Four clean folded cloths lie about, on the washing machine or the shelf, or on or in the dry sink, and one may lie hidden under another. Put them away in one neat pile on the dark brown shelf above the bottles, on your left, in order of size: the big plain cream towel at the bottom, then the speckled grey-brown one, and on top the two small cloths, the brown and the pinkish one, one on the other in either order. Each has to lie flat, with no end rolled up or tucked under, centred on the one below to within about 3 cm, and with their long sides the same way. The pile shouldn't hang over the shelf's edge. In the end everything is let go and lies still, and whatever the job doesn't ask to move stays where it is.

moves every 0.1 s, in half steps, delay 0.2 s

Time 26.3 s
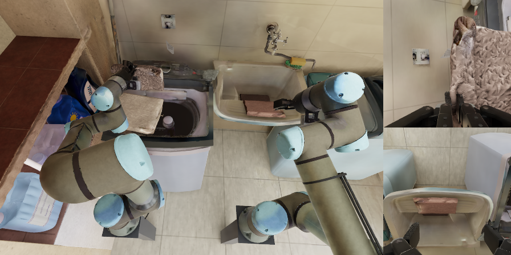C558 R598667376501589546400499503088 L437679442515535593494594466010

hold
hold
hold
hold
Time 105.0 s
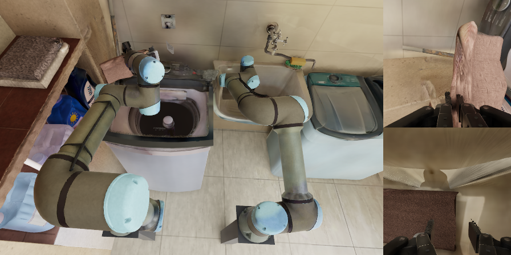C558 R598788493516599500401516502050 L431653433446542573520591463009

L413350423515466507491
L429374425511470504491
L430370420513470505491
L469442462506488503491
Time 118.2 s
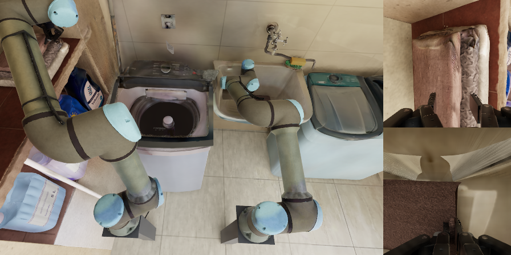C558 R601798498515599499401515503010 L357633426439579503579561495050

R504458503501500492491
R504464501499500494491
R502476500
R499486504
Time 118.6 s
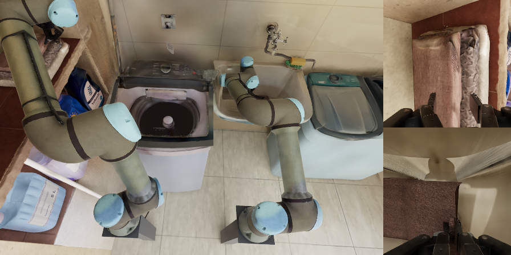C558 R602792498520598499402520503010 L357633426439579503579561495050

R498492502
R498492502
R500494502
R500494502
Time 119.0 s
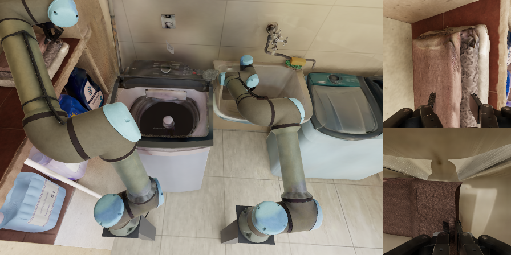C558 R602791498521598499402521503010 L357633426439579503579561495050

R500494502
hold
hold
hold
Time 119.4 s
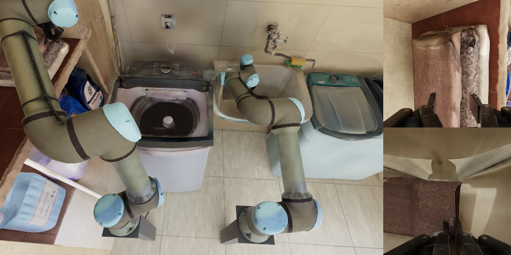C558 R602790498521598499402521503010 L357633426439579503579561495050

R491466504502500498491
R469374514509500498491
R438248517515500497491
R449294511513500498491
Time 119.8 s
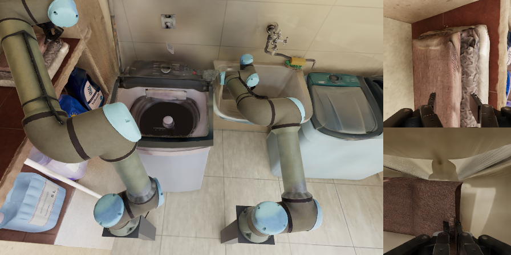C558 R601786498521598500402521503010 L357633426439579503579561495050

R440238495516500499491
R434184463520500500491
R440216464518500499491
R449226437518500501491
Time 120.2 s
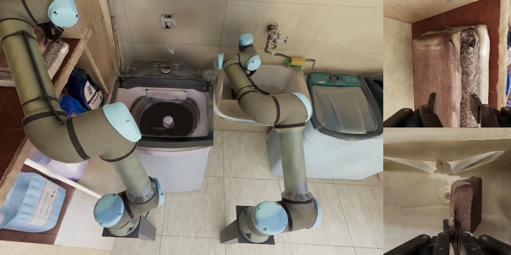C558 R589733498522597510403522505010 L357633426439579503579561495050

R457236413516502501491
R462264422516500501491
R477324428512500500491
R487394451508500501491
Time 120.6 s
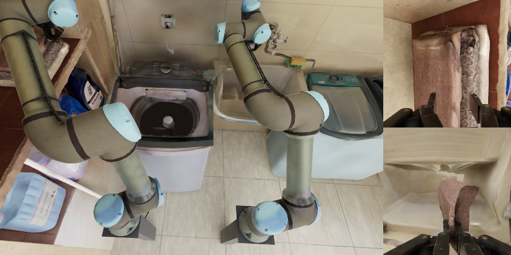C558 R580683484522595522402521508010 L357633426439579503579561495050

R490408457506500501491
R500476490
hold
hold
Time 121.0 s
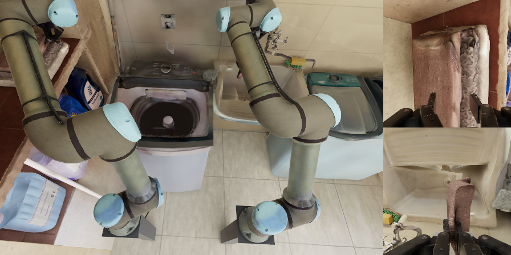C558 R579669478522594525402520508010 L357633426439579503579561495050

R500504502
R500504502
hold
hold
